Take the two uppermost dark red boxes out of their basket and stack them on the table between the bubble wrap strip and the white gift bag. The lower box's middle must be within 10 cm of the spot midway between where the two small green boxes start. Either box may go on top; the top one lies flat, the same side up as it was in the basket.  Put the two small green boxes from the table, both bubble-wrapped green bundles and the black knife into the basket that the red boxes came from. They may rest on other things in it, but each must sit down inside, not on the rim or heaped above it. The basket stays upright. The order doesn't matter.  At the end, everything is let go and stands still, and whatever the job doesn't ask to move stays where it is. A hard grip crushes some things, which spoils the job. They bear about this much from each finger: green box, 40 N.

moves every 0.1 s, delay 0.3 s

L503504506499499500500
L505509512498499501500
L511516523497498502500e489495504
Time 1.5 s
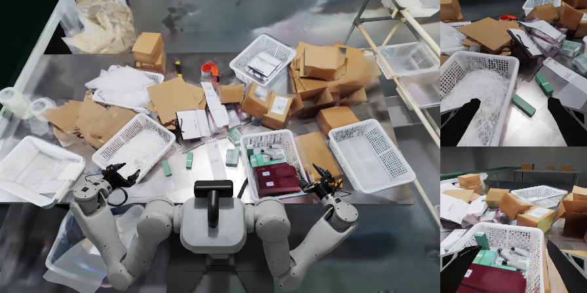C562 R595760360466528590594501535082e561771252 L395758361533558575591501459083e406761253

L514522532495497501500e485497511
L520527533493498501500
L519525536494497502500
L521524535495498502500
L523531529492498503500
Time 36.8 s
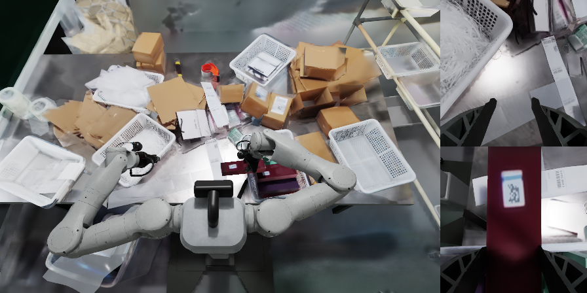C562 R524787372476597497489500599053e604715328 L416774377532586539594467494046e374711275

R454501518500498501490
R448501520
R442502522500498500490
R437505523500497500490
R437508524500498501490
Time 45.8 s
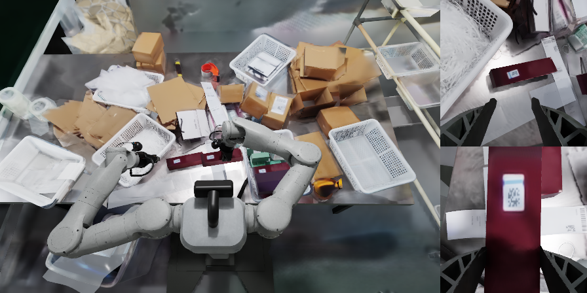C562 R494789387477597495481500598053e579721353 L416774377532586539594467494046e374711275

R433511512500499501490
R435516511
R447526508
R457533506
R475531503
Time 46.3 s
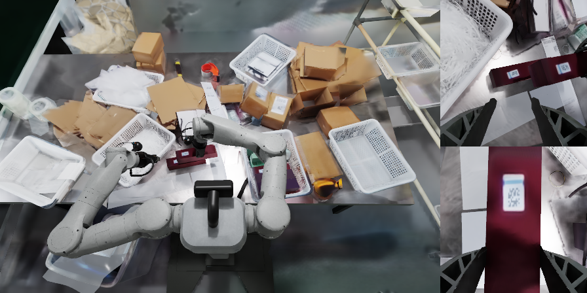C562 R460793393476597495479500598053e549724363 L416774377532586539594467494046e374711275

R487524499
R495515500
R497508498
R498503499
hold
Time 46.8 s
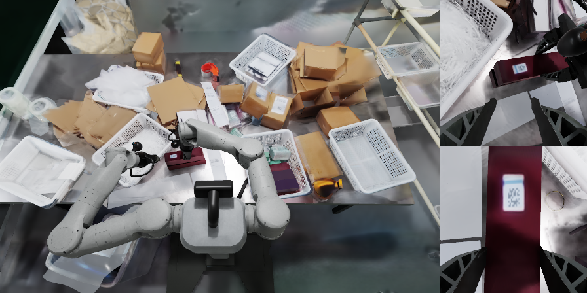C562 R444806396476597495479500598053e529731362 L416774377532586539594467494046e374711275

R498499499
hold
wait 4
R500499500500499500515
R500500500500499500515
R502493501500500500510
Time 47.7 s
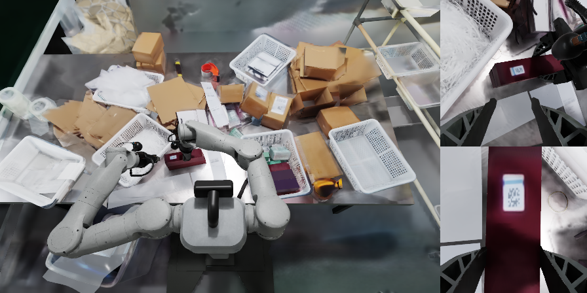C562 R444808395476597495479500598053e529732361 L416774377532586539594467494046e374711275

R504486501
R508474503500501500500
R512466504500502500500
R527473514500508500500
R540483522500513500500
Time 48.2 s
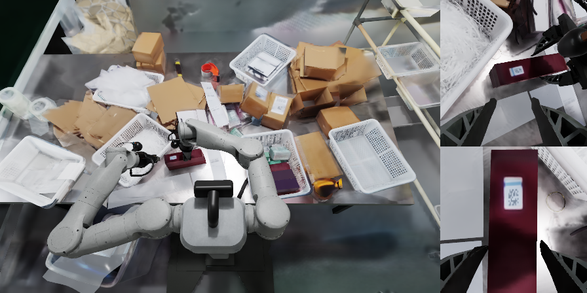C562 R445804395476597495479500598066e531730362 L416774377532586539594467494046e374711275

R552496528500519499500
R555502530500523500500
R557509529499526500507
R563512533500528497507
R567514536500531496508e527468496
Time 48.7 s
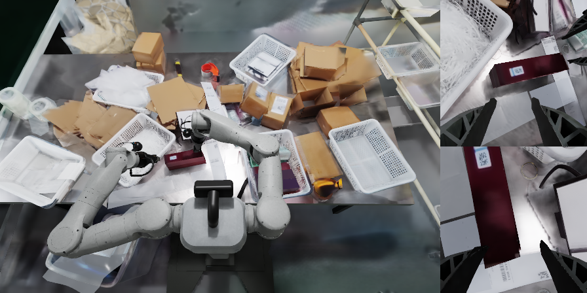C562 R463795405476597500503500600066e546725364 L416774377532586539594467494046e374711275

R573516539500533496505e526479494
R570516538501530497506
R565515535501527498500
R554515527499521500500
R549514525499517499500
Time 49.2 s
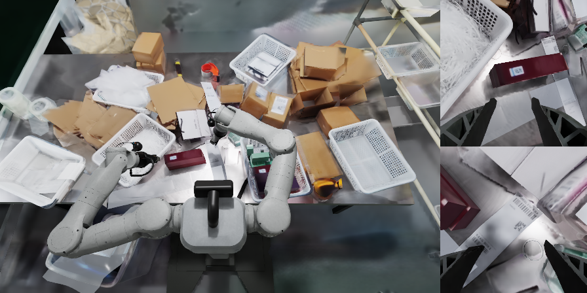C562 R494801422481598511553501585077e561714362 L416774377532586539594467494046e374711275

R534510517499511499500e501498500
R522507510500506500500e498493501
R511503506
R505501502
hold
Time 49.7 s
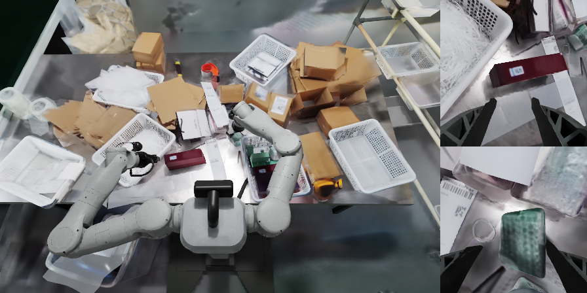C562 R517807434486598516577501564079e566716360 L416774377532586539594467494046e374711275

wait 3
R500507502
R498514504499501500500
R497525503
R497530504e480511505
R498530503e480511504
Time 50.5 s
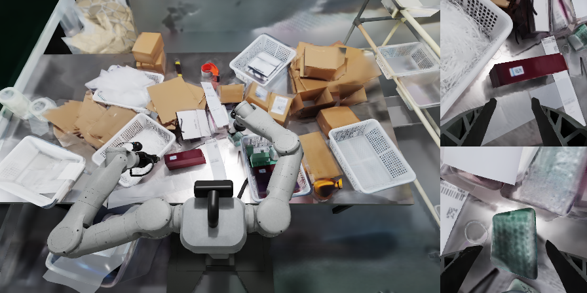C562 R519809436487598516578500563079e565715361 L416774377532586539594467494046e374711275

R500526503
R500519502
R500513500
R500506500500501499463
R500504499500500500463
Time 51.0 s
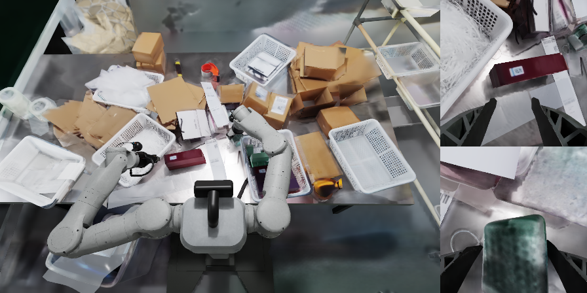C562 R517821438487598516578500563079e556721363 L416774377532586539594467494046e374711275

R499502499500500500477e496496501
R500502499500500500483e496495501
R501502499500499499483
R501501498499500500483
R500501498
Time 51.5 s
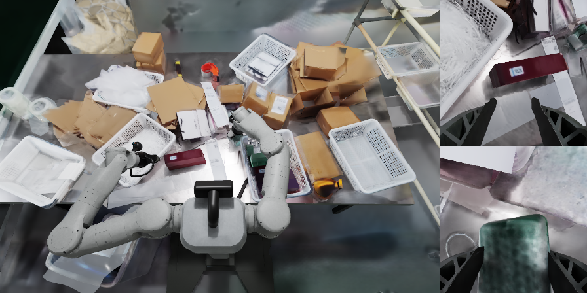C562 R517823439487598516579500562060e555722363 L416774377532586539594467494046e374711275

hold
hold
hold
hold
R496500496
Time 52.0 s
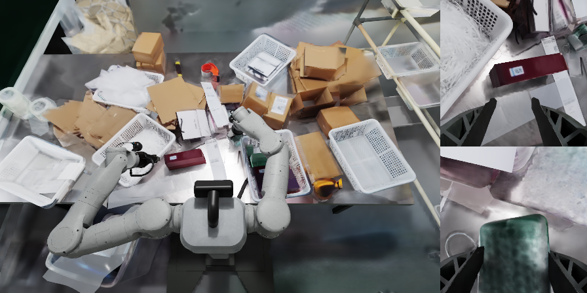C562 R517824438487598516578500562060e554722363 L416774377532586539594467494046e374711275

R492499493499502500490
R488497489499503501490
R486496489499503502490
R482493487499504503490
R479490486499505502490e501488501
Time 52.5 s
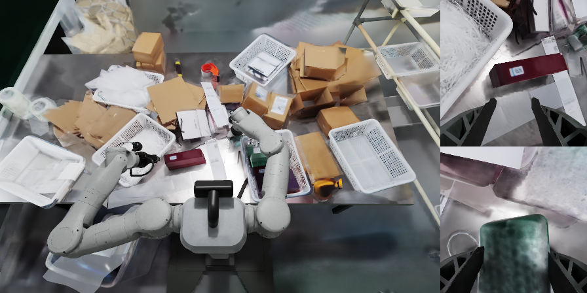C562 R516824437488598516580500560060e555721363 L416774377532586539594467494046e374711275

R478486487499504502490e499484501
R482484490500504501490
R489479495
R493472500
R497469504
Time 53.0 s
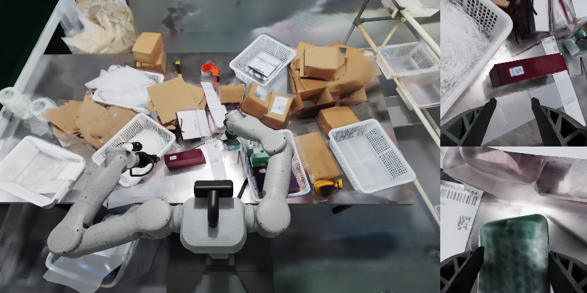C562 R506820428487598514585504552060e557716363 L416774377532586539594467494046e374711275

R497469504e501475498
R498467504e499472498
R500466505
R500463503
R500459503
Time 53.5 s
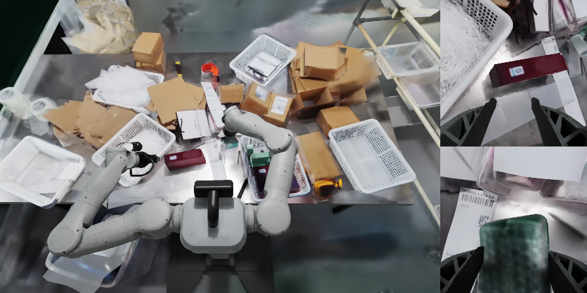C562 R505809427486598513586505551060e559709362 L416774377532586539594467494046e374711275

R504461500502498501490
R510467495502496501490e511469489
R526478482501492500490e525470482
R542486474502488499490
R547495469501486500490
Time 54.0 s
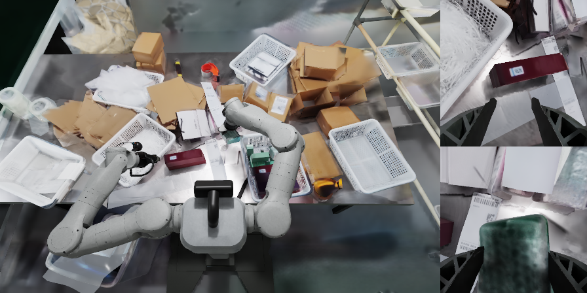C562 R507791425485598513584506554060e565697358 L416774377532586539594467494046e374711275

R543499468501484501490
R540501469501483501490e533486471
R539502470501484501490e526484472
R539501473501484499490
R536502475501485500490
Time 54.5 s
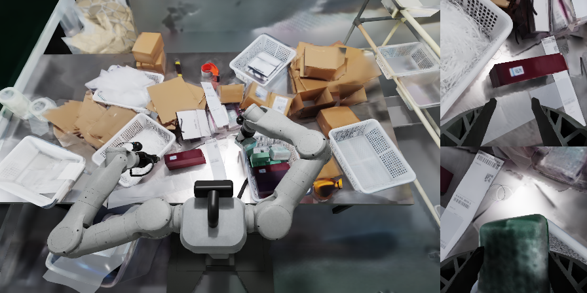C562 R528789411483598511568504573060e582690347 L416774377532586539594467494046e374711275

R533502477501485500490
R534503477501486500490
R536503475502485500490
R539503473501484500490
R536504474501485501490e524511468
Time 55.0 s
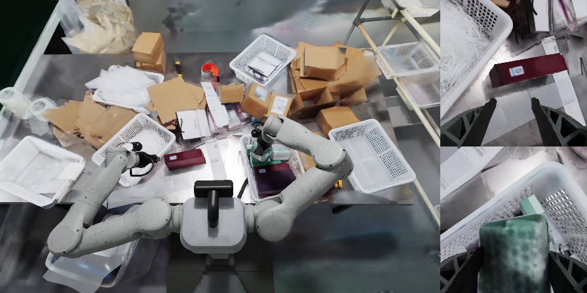C562 R547792396481598506543503590060e594686333 L416774377532586539594467494046e374711275

R533504478501487501490e523515468
R533507475501488501490
R538510474502487500490
R533515475501489501490
R527517480501492501490
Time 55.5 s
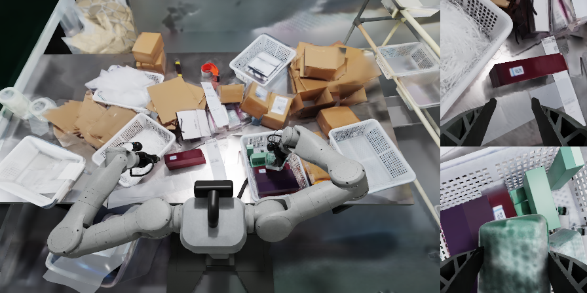C562 R567796382480598501515502599060e604690318 L416774377532586539594467494046e374711275

R515518489501496500490e507516488
R504518497501498500490e504514498
R499512501
R499506502
R499501504501500500523
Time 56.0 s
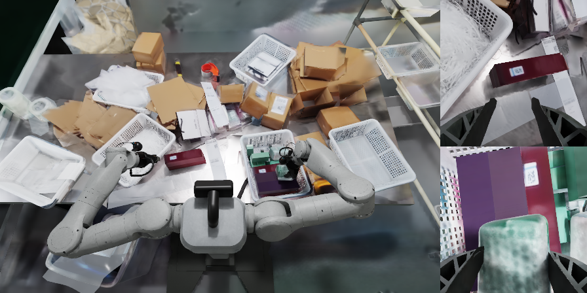C562 R580805370480598499499501600060e610697306 L416774377532586539594467494046e374711275

R500499504501500500523
R501498504501500500516
R500498504
R500498503
R500498503
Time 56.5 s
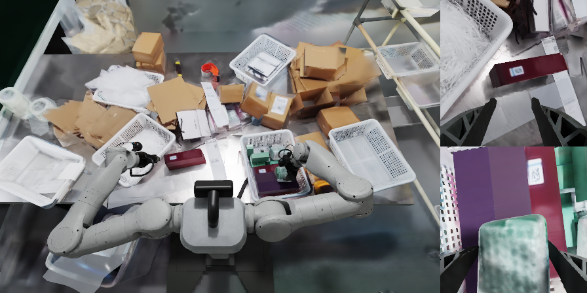C562 R579808370480598498498501600080e610699307 L416774377532586539594467494046e374711275

R500498503
hold
hold
hold
hold
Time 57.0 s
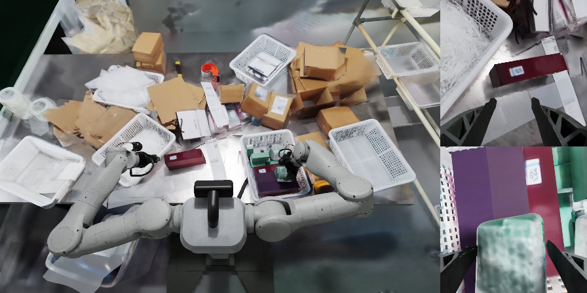C562 R579808371480598499498501600082e610699307 L416774377532586539594467494046e374711275

R502492500 L507502499
R504484500 L514505498499501500500
R507476501 L532512495497504499500
R509471501 L546518494495506499500
R527470505 L559523491493508498500e493500539
R544472508 L564524491493510497500e495505547
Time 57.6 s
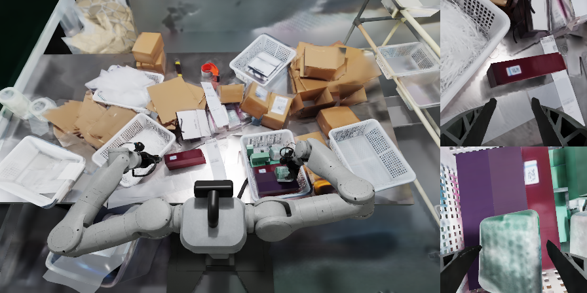C562 R581803371480598499498501600082e610698306 L419775377532587538594467494046e373711278

R554474510 L566527488491512496500
R555476510 L567526489491512496500
R541484507 L566525491491512496500
R526490505 L566525490491513496500
R511496502 L566525491491513496500
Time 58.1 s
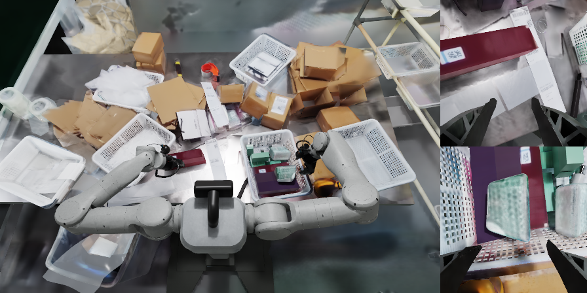C562 R599789373479598499497501600082e610693301 L449787373540589523591462485046e372715298

R503499501e497492504 L566524490490513496500e531538557
Re496490504 L565524491491512496500e537540552
R502501497 L567525489491511496500
R501502498 L566525489491511497500
L566524489492510497500
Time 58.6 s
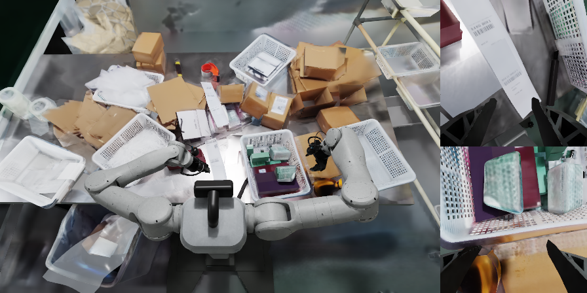C562 R608785375479598500498500600082e609692303 L481799369548588499584453473046e383729328

L560522491494508497500
L555520491495507497500
L537515493497504499500
Re497494502 L523510493498503500500
Re497494502 L510506497
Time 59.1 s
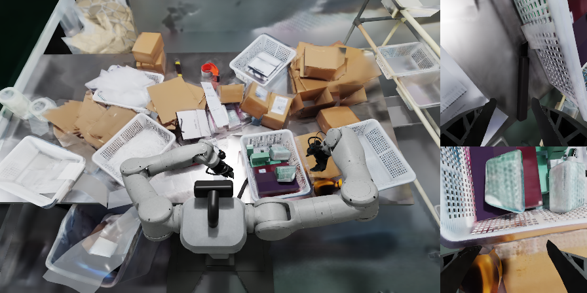C562 R608785375479598499498500600082e609691303 L512811365551584480577445466046e405744347

R501501498 L504502498
hold
hold
hold
hold
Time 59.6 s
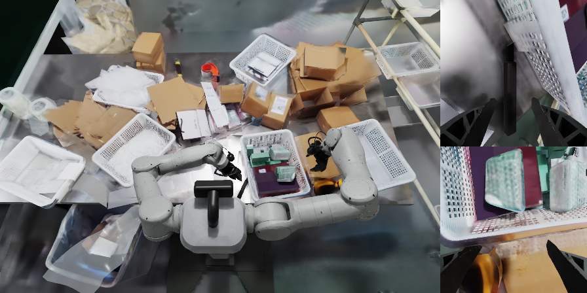C562 R608785375480598499498501600082e608690304 L521815363551583476575444465046e414747350

L502505497500500499500
L504510494499500497500
L510520490498500497500
L514528488
L515525488
L513519491
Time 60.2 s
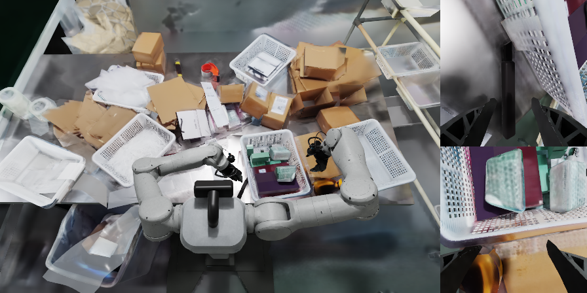C562 R608785374480598499498501600082e608690304 L522817362553582476574442465046e415749349

L509512495
L506508496
L503505499500500499492e503497504
L501504499500500499492e501495504
L499504502501500501486
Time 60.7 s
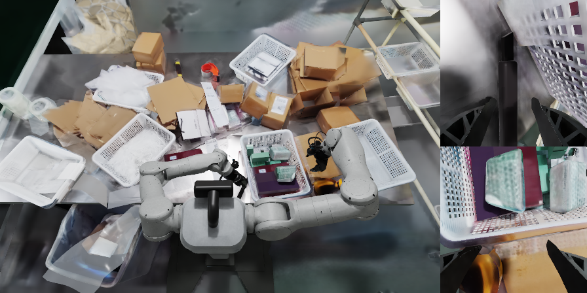C562 R608785374480598499498501600082e608690304 L528827358553581475573441466046e420755348

L499504503501500501490
L500503502500500500466
L500502501500500500471
L500501500500500500479
L500501500500500500479
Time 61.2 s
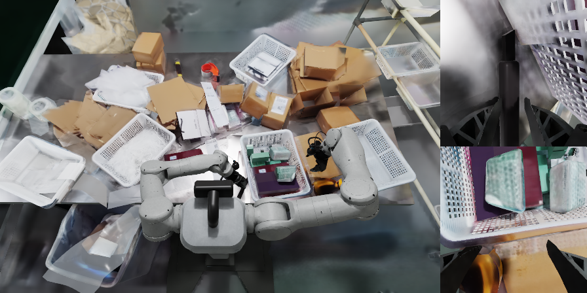C562 R608785374480598499498501600082e608690304 L528829357553581475573441466026e421754349

L500501500500500500479
hold
L494500499
L489499499
L481496499
L475496499500500501486
L471495501
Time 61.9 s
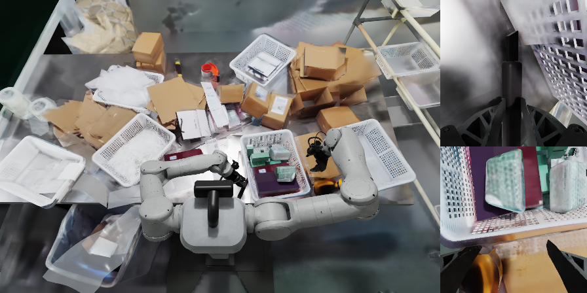C562 R608785374480598499498501600082e608690304 L528829357554580475573440466018e420754348

L474490502
L500500500
L500500500
L498498497
L495498501
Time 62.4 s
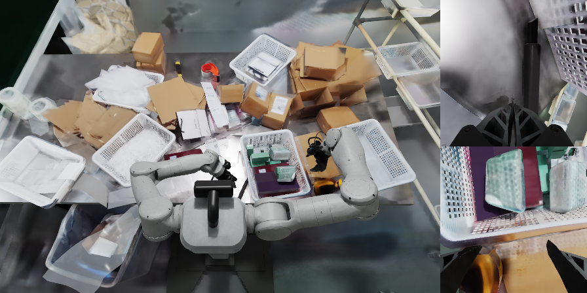C562 R608785374480598499498501600082e608690304 L517827358553581475574441466000e411751346

L500498501
L500498501
L500492501500500500532
L500486501500500500532
L500475500507498504522
L500468499514496508505
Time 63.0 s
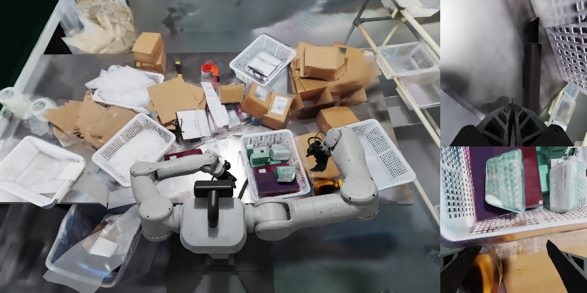C562 R608785374480598499498501600082e608690304 L517827356553581474573441466005e411751346

L504469488518496509508
L505477480520495510507
L508487471517497509510
L509494470513499507507
L507500477507500504500
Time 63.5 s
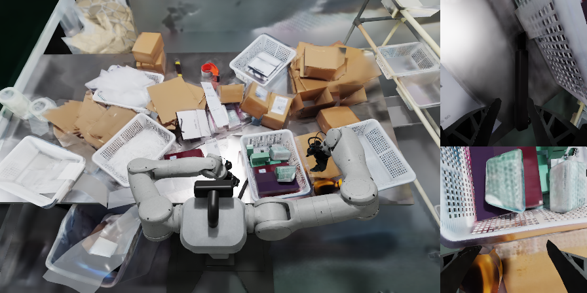C562 R608785374480598499498501600082e608690304 L516816355543590497583460462037e410747348

L506503485
L502502494
L500500498
hold
hold
